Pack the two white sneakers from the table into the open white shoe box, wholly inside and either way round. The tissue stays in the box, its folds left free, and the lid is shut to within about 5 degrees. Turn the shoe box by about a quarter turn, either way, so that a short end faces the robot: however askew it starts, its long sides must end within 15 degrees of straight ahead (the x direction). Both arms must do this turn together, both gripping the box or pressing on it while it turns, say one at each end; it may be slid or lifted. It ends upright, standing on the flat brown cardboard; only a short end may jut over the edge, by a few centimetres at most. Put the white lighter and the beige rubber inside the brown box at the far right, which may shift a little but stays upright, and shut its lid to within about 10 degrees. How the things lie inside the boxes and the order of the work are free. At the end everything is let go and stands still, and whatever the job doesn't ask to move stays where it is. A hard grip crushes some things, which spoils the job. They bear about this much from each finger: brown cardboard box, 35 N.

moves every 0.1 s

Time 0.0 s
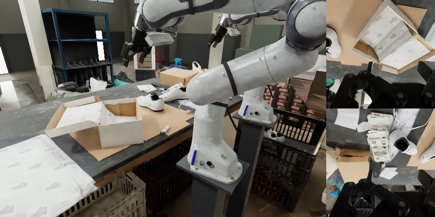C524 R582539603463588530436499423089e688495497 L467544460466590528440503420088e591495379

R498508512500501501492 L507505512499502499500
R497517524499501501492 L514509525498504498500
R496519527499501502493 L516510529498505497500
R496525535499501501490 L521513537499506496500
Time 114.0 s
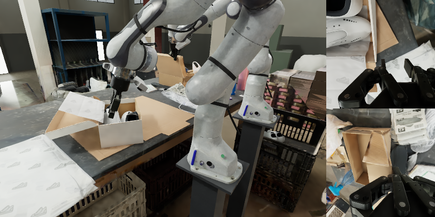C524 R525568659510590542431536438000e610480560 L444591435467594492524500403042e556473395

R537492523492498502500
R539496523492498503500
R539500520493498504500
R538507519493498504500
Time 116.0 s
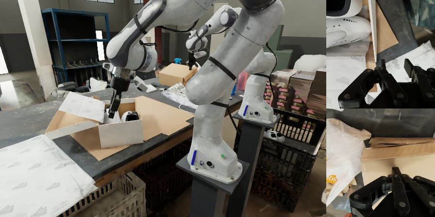C524 R562596695498597524427516433000e613489581 L444591435467594492524500403042e556473395

R509520495
R507517494
R506514494500498503500
R505513494500498503500
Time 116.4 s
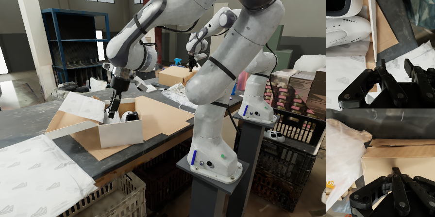C524 R563601696498597524428516433000e613491583 L444591435467594492524500403042e556473395

R505513494500498503500
R505513493
R505513493
R504511493
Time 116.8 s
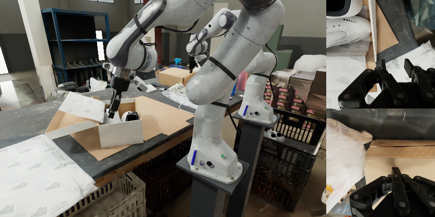C524 R564603697498597524428515433000e612492584 L444591435467594492524500403042e556473395

R504508492
R503506492
R503504492
R503503492
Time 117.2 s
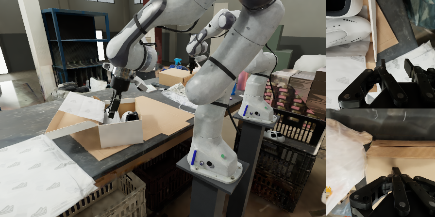C524 R564604697498597524428515433000e612493584 L444591435467594492524500403042e556473395

R503503492
R503503491
R504503491
R504502491
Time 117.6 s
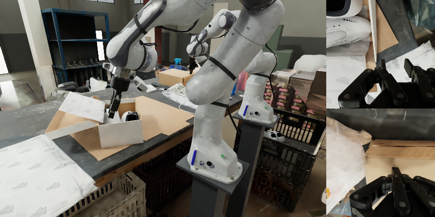C524 R564605697496597525428514432000e612493585 L444591435467594492524500403042e556473395

R503499492
R502496493
R501494495
R501494496
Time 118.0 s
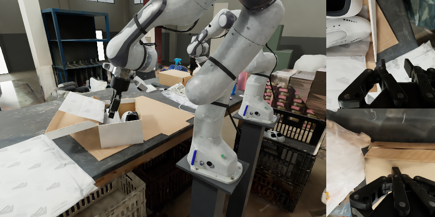C524 R565606696496597524428514432000e613492584 L444591435467594492524500403042e556473395

R500496497
hold
hold
R499502501
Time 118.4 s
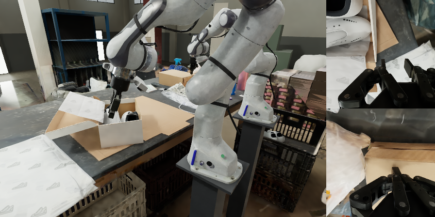C524 R565605695495597524428514431000e613491583 L444591435467594492524500403042e556473394

R499502501
R499502501
R499502502
R499502502
R499502502
R499502502
R499502502
R499502502
R499502502
R494491493 L507504511501500496500
R489479484 L514509523502500491500
R489476482 L515510526502501490500
R486470474 L516512530502501489500
R486468467499500499500 L514512530502501489500
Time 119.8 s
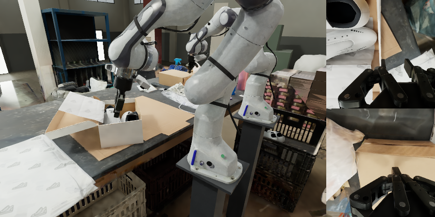C524 R560601692494597524430513430000e613490581 L449593441473596494524500403042e555473394

R487471463 L511512528502500489500
R486477458499499498514 L506511521501500491500
R484483456499497497506 L500509514500500493500
R484487456498496496506 L497508508499500495500
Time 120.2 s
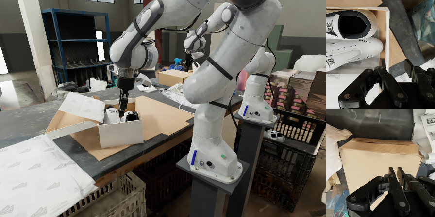C524 R551595681493598521432511427010e613485574 L453595447480598496524501403042e552473394

R483490456498496496500 L496507505499500496500
R482491457499496496500 L496506505499500497500
R482491458499495496505 L496506504500500497500
R482491458499495496509 L496506505
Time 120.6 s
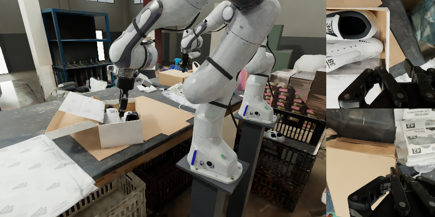C524 R544595670494598517437509423007e612484571 L453595447481598496524501403042e551473395

R481490457499495496509 L496506504
R482490459499495496500 L496505505
R482490459500495496505 L496505504
R482490459500495497505 L496504503
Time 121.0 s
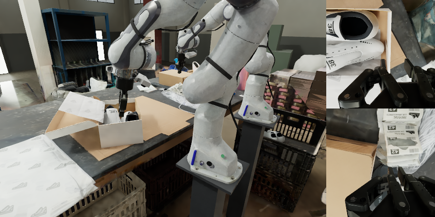C524 R533594657494599513443507418018e610482567 L452596448483598497524501403042e549472395

R483490460500495497505 L497503501
R483490460500495496505
R483490460500495496500
R483490462500496496500
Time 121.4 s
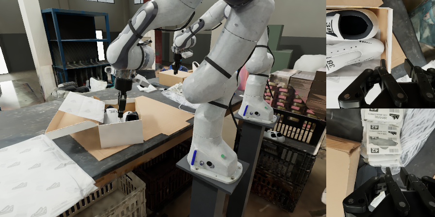C524 R525594645494599509449505414025e609482564 L451597448484599495524499403042e547472397

R482490463500495496505 L501498500
R481490464500495496500 L502498500
R480489465500495497500 L502498500
R478489466500496497500 L502498500
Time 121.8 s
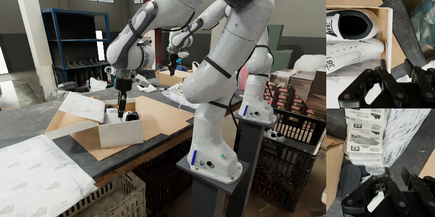C524 R518593634495600506455503411029e608481562 L451597448484599495524499403042e547472397

R477488467500496497500 L502498500
R476489468500496497500 L502498500
R475490468500496497509 L502498500
R473491469500495497509 L502498500e501502491
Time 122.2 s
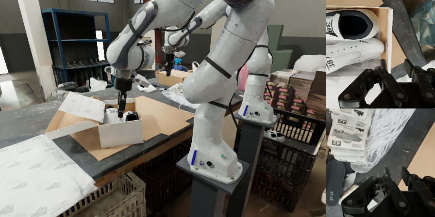C524 R509591620497600503462501407034e606482559 L451597448484599495524500403042e547472397

R473493470500495497509 L502499500e501502491
R471496470500495498505 L502499500
R469499471501496498500 L503500500
R469501472501496498500 L503501500
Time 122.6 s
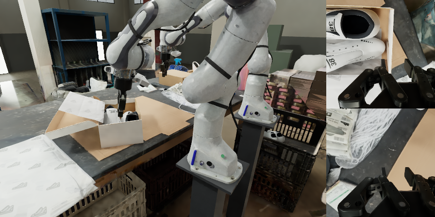C524 R501590608497600501469500405043e603482557 L451596449484599497524502403042e547472396

R468501472501496498500 L502501499
R467501472501495499500 L501501498
R467501473501495499500 L500500498
R467502473501495499500 L499500498
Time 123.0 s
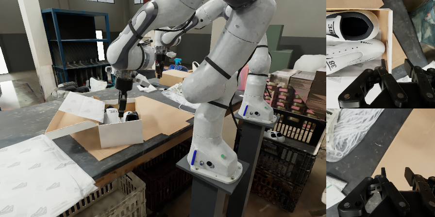C524 R492590596497600499477498403043e600484556 L452597449484599497522501403042e547472395

R467503472502495500500
R467503473502496500500
R467504472502496500500
R466504473503495501500
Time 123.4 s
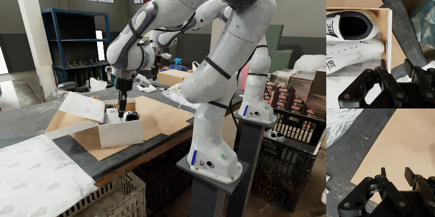C524 R485591586496600497483496402043e596486555 L452597448483599496523500403042e547472395

R466504474503495501500
R466505474504495501500
R465505474504495501500
R465505474504495502500
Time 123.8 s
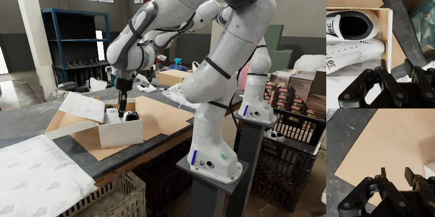C524 R476593573495600496492495400043e591489553 L452597448483599496524500403042e547472395

R464505474504495502500
R463505474504494502500
R462505475504495503500
R462506474504495503500
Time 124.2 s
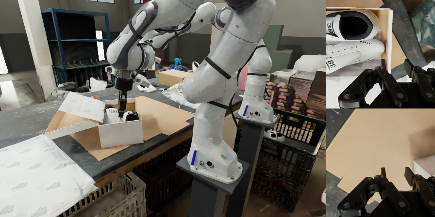C524 R467594562493600495500495400043e586493551 L452597448483599496524500403042e547472395

R462506474504495503500
R462506474504495503500
R461505473504495503500
R460505473504495503500 Le497501496
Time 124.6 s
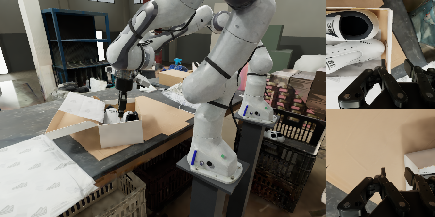C524 R458596550491599495508495400043e580498548 L452597448483599496524500403042e547472395

R461505474504495503500 Le497501495
R461505474504494502500
R461505473504494502500
R462505474504494503500
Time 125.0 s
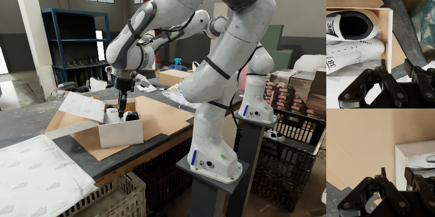C524 R451597540489599494514496401043e575504545 L452597448483599496524500403042e547473394

R470503485504496502500
R473503489504497502500
R476502493504497502500
R476501494504497502500
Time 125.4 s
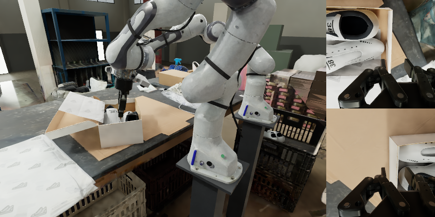C524 R444599532488599494519496402043e570511542 L452597448483599496524500403042e546473394

R478501494503497502500
R480501496503498502500
R482500498503498502500
R485500500504498502500
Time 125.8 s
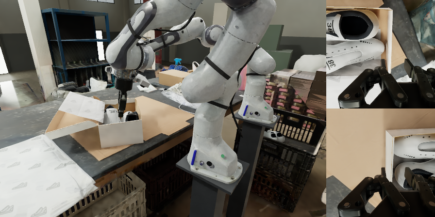C524 R440599528487599493521496402043e568516540 L452597448483599496524500403042e546473394

R488499503504499501500
R488499504504499501500
R488499504504499501500
R487500503504499502500
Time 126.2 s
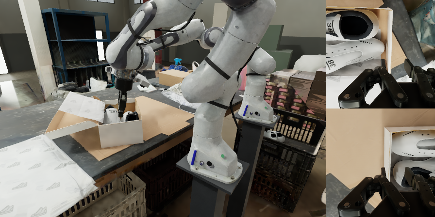C524 R439599525487599493523497403043e566519539 L452597448483599496524500403042e546473394

R488500504503499502500
R491500505503499501500
R492499508504500501500
R493499509504500501500
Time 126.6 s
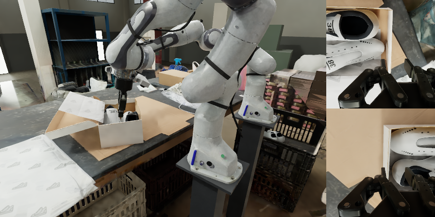C524 R437600524486599493524497403043e566521538 L452597448483599496524500403042e546473394

R494498509504500501500
R494499509504500501500
R495499507
R496500504
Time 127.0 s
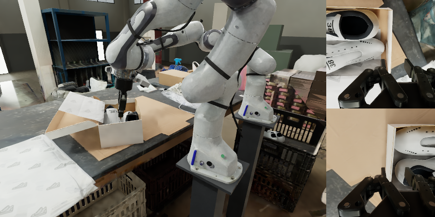C524 R436599526486599496525500403043e565522538 L452597448483599496524500403042e546473394

R498500501
hold
hold
hold
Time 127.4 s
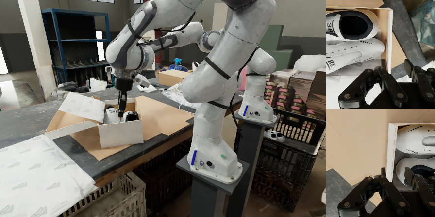C524 R436599526485599497525500403043e565523538 L452597448483599496524500403042e546473394

hold
hold
hold
hold
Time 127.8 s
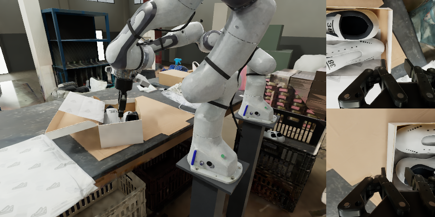C524 R436599526485599497524500403043e565523538 L452597448483599496524500403042e546473394

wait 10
R501509500 L500508500
R501518500 L500517499
R499527500 L500527499500499500500
R497532500 L499534501
R493532500 L499538501
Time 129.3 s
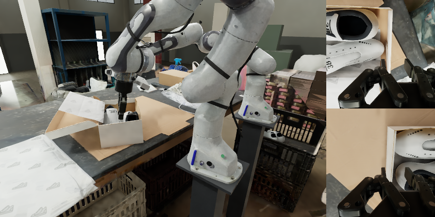C524 R437604526488599497524500403043e565524538 L452599448483599497524501403042e545472394

R491529501499499503500 L498537501
R490522501 L497531501
R490517501 L497526500
R491512502 L497523500
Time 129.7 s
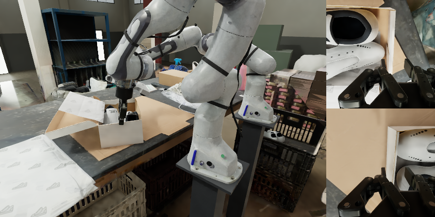C524 R437611526488599496524499403043e564527538 L452606448484599496524501403042e540471401

R491510502 L496521500
R490510502 L496520500
R490511502 L497520500
R490511502 L497520499
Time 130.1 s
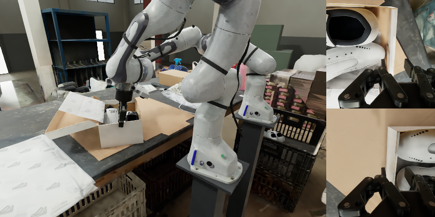C524 R437612525488599496524499403043e563527538 L451609448483599496524501403042e537471404

R490510502500499503500 L497518499
R490508502500499503500 L498515499
R489506502500499503500 L498512500
R489505502500499503500 L498511500
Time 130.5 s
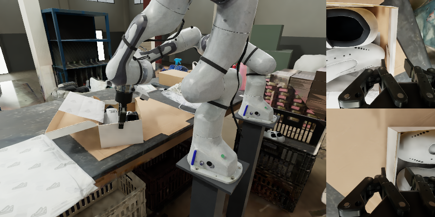C524 R437613525488599496524499403043e563528538 L451611448483599496524500403042e536470406

R489505502500499503500 L498510500
R490505502500499503500 L498510500
R492504502 L499509500
R495503501 L499508500
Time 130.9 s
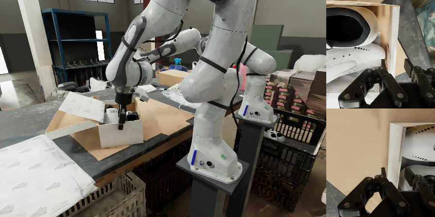C524 R435614526486599496524499403043e563530538 L450613448483598496524500403042e534470408

R498500500 L500504500
R500498499
R501498498 L500498501
R501498499 L499497502
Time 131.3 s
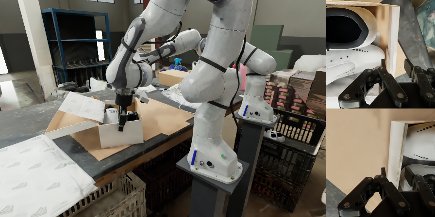C524 R434614526485599496525500403043e562531538 L451614447483598495524500403042e533470410

R502499500 L499497502
R502499501 L499497502
R502499500 L500497502
R502499500 L501498501
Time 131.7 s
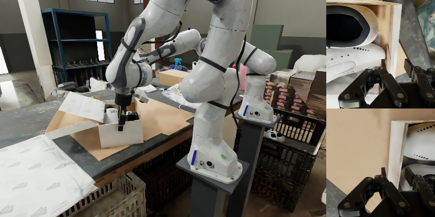C524 R434614526485599496525500403043e562531538 L450614448483598496525500403042e533470410

R502499499 L501498501
R502499499 L501498501
R502499499 L501498500
R502499499 L501499500
R502499499 L501499499
R502499499 L501499499
R502499499 L501499499
R502499500 L501499499
R502499500 L501499499
R502499499500500499460 L501499499500500500460
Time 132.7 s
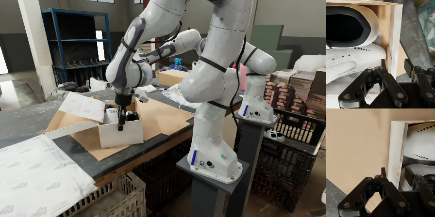C524 R434614526485599496525500403043e562531538 L450614448483598496524500403041e533470410

R502499500500500499460 L502499499500500500460
R502499499500500499460 L502499499500500500460
R502499499500500500474 L501500499500500500477
R501499499500500500489 L501500499500500500493
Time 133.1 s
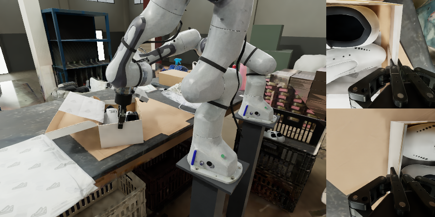C524 R434614526485599496525500403005e562531538 L450613448483598496524500403005e533470410

R501499501500500500495
R501499501500500500495
R501499501500500500495
hold
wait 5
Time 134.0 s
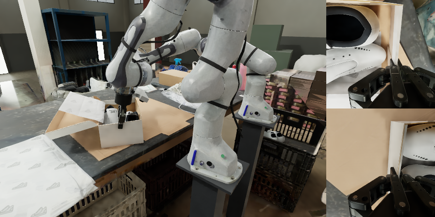C524 R435614526486599496525500403005e562530538 L450613448483598496524500403005e533470409

hold
hold
hold
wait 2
R504499503500504501495 L496500500500503500496
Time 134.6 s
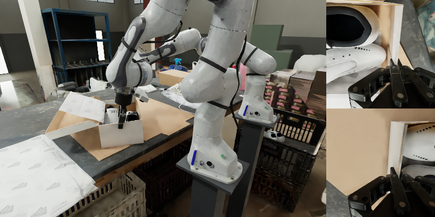C524 R435614526486599496525500403005e563530538 L450613448483599496524500403005e534470409

R510497505500508501495 L493498500500507500496
R517496508500512501495 L489497502500511500496
R522494510501515500495 L485496503500513500496
R526493512501517500495 L481495506500515500496
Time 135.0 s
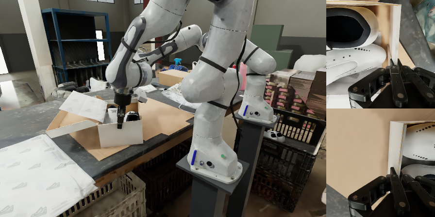C524 R439614526486599497517499401005e565522539 L449613447483599497515500401005e533470409

R527492513501518501495 L478495508500515500496
R529493514501519501495 L475495511500517500496
R530494513501519501495 L473496512500517501496
R531495511501520501495 L471498513499518501496
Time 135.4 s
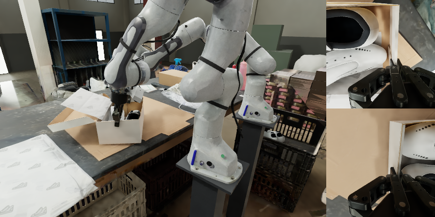C524 R446613528486599499503499400005e569512539 L446611449484599501501501400005e533470409

R532497509501521502495 L468500514499519502496
R532498507501522502495 L465501516498520502496
R533499506501522502495 L463502518498521503496
R533499503502522502495 L461501520497522504495
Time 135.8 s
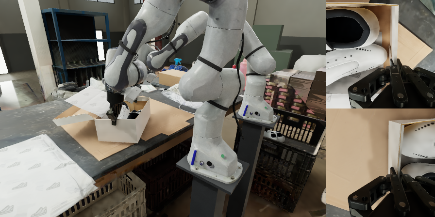C524 R457612531487599501483499402005e576503539 L442611453487599506483504402005e529471412

R532499501502523502495 L460500521497523504495
R532499497502523502495 L459499523497524505495
R532499495502524502495 L458498525496524505495
R531499492502524502495 L459497528496525506495
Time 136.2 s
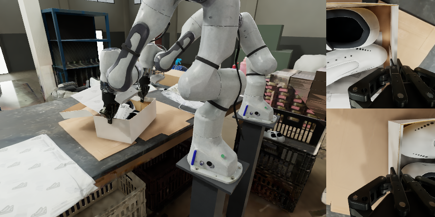C524 R469612531488599505458500409005e583494536 L436612459488599511459505409005e525472424

R531499491502524502495 L460497531496525505495
R531498489502524502495 L462498534497526505495
R530497486502524502495 L463498535497526504495
R528497483502524502495 L465499537497526504495
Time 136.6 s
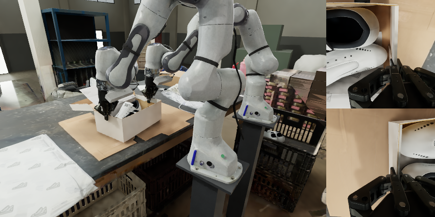C524 R480612529490599508436500423005e589488533 L430611467489599513438503422005e523474434

R527497481502524501495 L466499539497526503495
R524497480502525501495 L469500542498527503495
R523498479503525501495 L471501545498527503495
R521498478503525501495 L474502547499527503495
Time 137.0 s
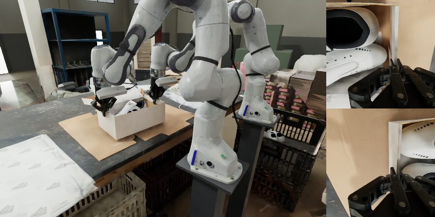C524 R489612523492599510419499442005e594485529 L425610477491599515420502440005e520476440

R519498478503524501495 L477503549499526502495
R517498478504524501495 L481504551499526502496
R515498478504524500495 L484504552499526501496
R513497477504524500495 L487505553500526501496
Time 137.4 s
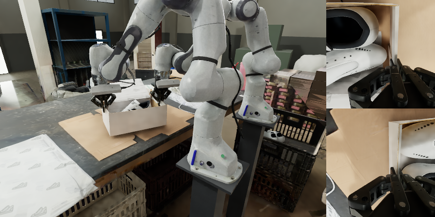C524 R495612518494599511408499461005e597483527 L422610487494599516408501460005e517479445

R511497477504523499495 L490505553500526501496
R508497477504523499495 L493506553500525500496
R506498477504523499495 L495507553500525500496
R504498478504523499495 L498507553500524500496
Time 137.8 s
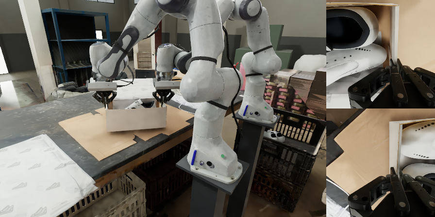C524 R500612510498599512401499487005e599482524 L421609501498599517401500486005e514482450

R502498477504522499495 L501508552500524500496
R499498477504522499495 L503509550500523500496
R497498477504522498495 L504509548500523500496
R494498477503521498495 L505509545499522500496
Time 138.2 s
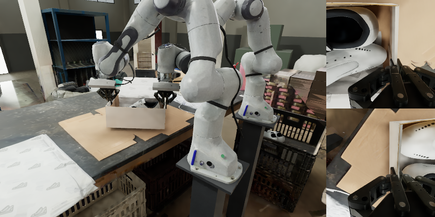C524 R503611505501599513400499509006e600482522 L424609513502598518400500508005e513484453

R491499477503521498495 L505510543499522500496
R488502477502520499495 L505512541499521500496
R486505477502520499495 L506513539498521501496
R483508477503519499495 L506515536498520501496
